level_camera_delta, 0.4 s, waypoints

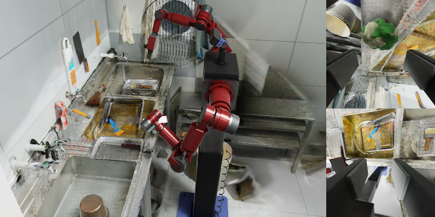R -90 812 1810, -24 96 -14, 13 17 98, 36. L -67 1152 1473, -13 80 59, -98 0 -21, 72. Camera 1364, 0 56 83, 100 0 0

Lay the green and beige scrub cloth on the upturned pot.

R500500500500500500499 L503522496500500500499
